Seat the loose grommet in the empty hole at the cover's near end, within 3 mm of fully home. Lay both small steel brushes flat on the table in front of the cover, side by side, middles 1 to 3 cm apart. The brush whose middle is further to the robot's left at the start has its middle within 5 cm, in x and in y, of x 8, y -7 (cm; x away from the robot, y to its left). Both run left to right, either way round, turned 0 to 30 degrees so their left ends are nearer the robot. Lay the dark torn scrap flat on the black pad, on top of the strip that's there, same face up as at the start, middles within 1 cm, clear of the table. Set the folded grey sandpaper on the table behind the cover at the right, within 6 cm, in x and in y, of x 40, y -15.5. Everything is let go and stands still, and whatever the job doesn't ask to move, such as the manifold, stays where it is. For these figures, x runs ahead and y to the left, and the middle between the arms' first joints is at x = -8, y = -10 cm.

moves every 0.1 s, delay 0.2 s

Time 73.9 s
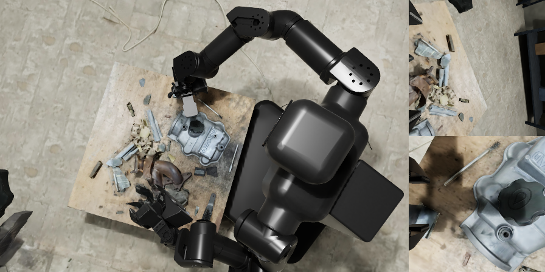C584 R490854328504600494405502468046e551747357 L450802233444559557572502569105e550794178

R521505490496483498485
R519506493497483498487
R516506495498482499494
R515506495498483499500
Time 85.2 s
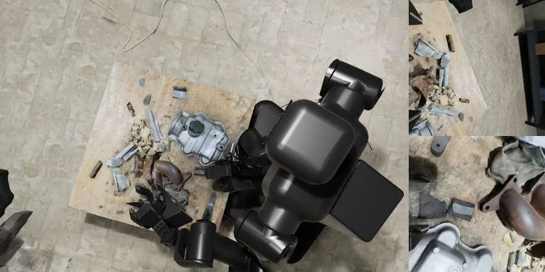C584 R514864250453588494489501599056e607798295 L450802233444559557572502569105e550794178

R499511499e491502512
R501507501e492502515
R499502503501499501460
R500500503501500500460
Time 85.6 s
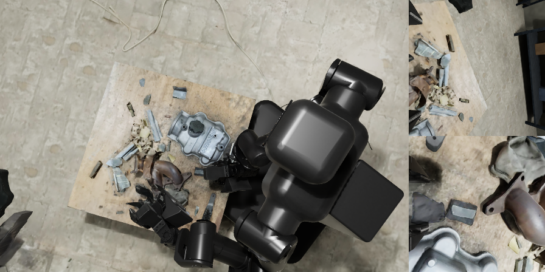C584 R514868249454588494489501599057e605799297 L450802233444559557572502569105e550794178

R502501502501500499460
R503502501501500499461e495501510
R503496501500500499461e495501512
R502491502501499500461
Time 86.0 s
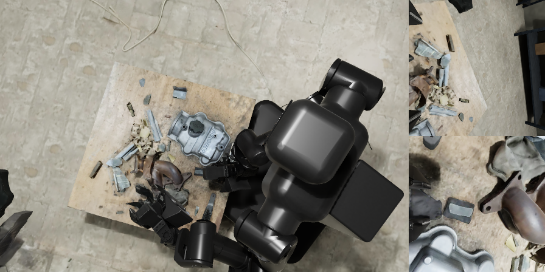C584 R514867249454588495490501599040e603799300 L450802233444559557572502569105e550794178

R501483502
R502477500
R502485500
R500495500e498500506
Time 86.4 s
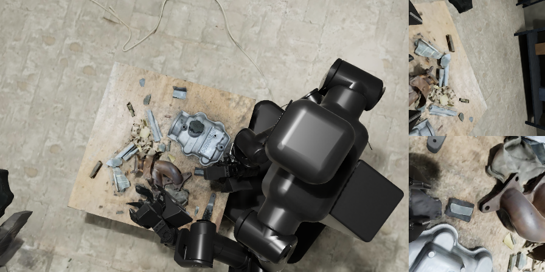C584 R515861250453588495489500599040e602799302 L450802233444559557572502569105e550794178

Re497500506
R500501502
hold
hold
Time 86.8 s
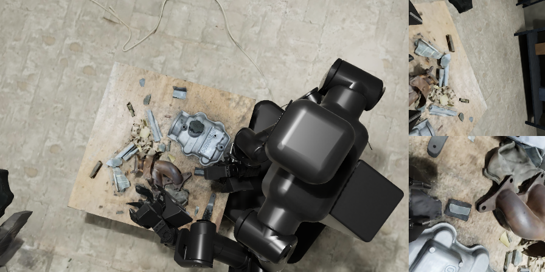C584 R514860249453588495489500599040e602799302 L450802233444559557572502569105e550794178

hold
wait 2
R493499500500491500490
R486499500500483500490
R478499504501481501490
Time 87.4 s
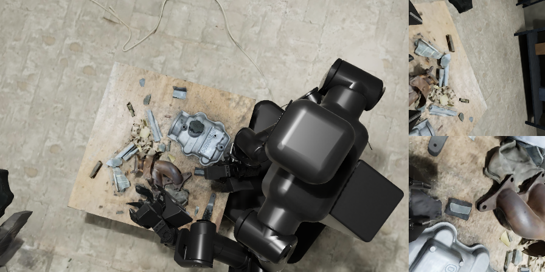C584 R514860248455589490481501598040e598799306 L450802233444559557572502569105e550794178

R478499505501481501490
R479500505502481501490e456490533
R479500506502481502490e455486533
R484500507502488502490
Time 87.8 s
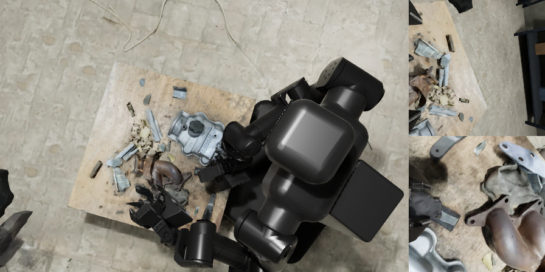C584 R508860248459588477455502589040e586797315 L450802233444559557572502569105e550794178

R486500507502488502490
R489502501501485500490
R489502505502489501490
R490503505502496501490
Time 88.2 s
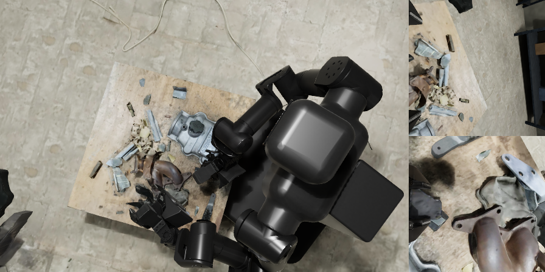C584 R504861248464588471440502580040e576794321 L450802233444559557572502569105e550794178

R494505501
R495506501
R495506500
R494506500e493496503
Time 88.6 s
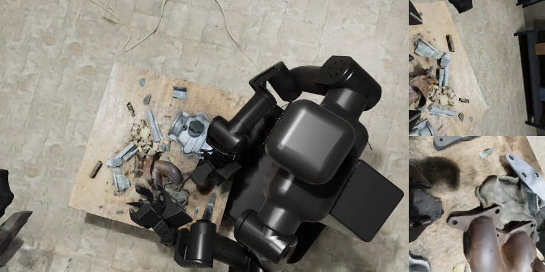C584 R502862250464589471438500578040e571791324 L450802233444559557572502569105e550794178

R496504500e493496503
R497502501
R498500501
hold
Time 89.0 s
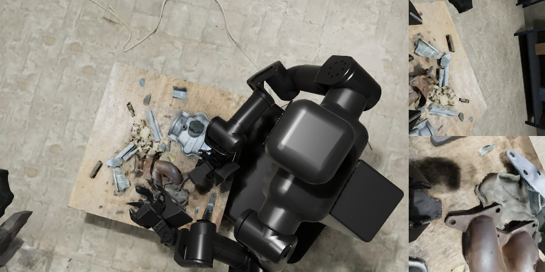C584 R501864249464589471437500578040e570790324 L450802233444559557572502569105e550794178

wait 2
R499500500500500501515
R499500500500500501515
R500500500500500500513
R500499501
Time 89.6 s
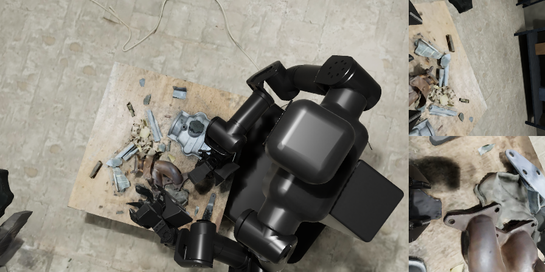C584 R500864249463588471437500578049e570790324 L450802233444559557572502569105e550794178

R500491501
R499483500
R500471502
R502464506
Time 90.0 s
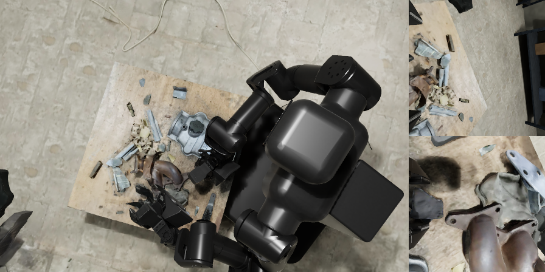C584 R501861250464589471437500578053e570790325 L450802233444559557572502569105e550794178

R505459512
R508457515e503495519
R505473510e500495515
R498489505
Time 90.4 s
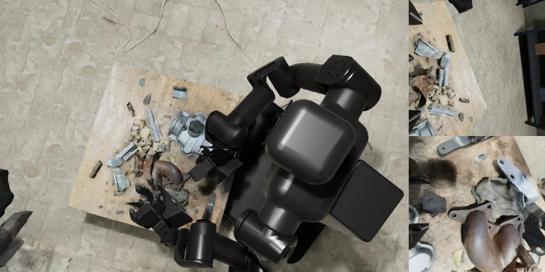C584 R504847254465589471437501578053e571790328 L450802233444559557572502569105e550794178

hold
hold
hold
hold
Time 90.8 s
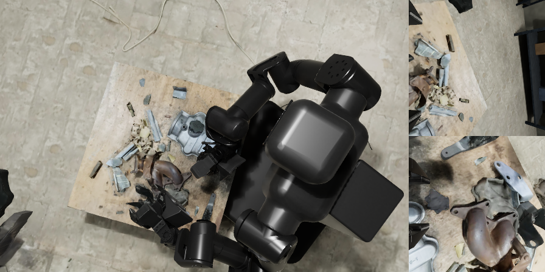C584 R503844255464588471437500578053e570789330 L450802233444559557572502569105e550794178

hold
hold
hold
hold
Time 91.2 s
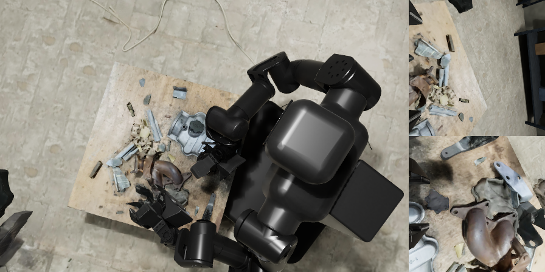C584 R503844255464588471437500578053e570789330 L450802233444559557572502569105e550794178

hold
hold
hold
hold
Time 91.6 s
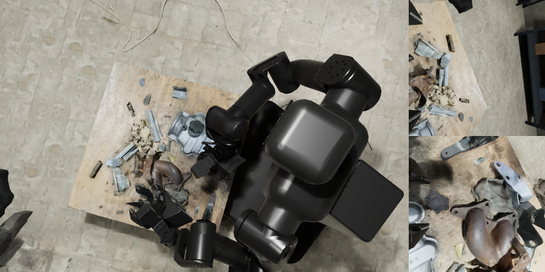C584 R503844255464588471437500578053e570789330 L450802233444559557572502569105e550794178

hold
hold
hold
hold
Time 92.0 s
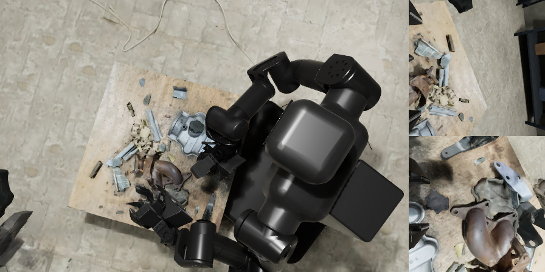C584 R503844255464588471437500578053e570789330 L450802233444559557572502569105e550794178

done
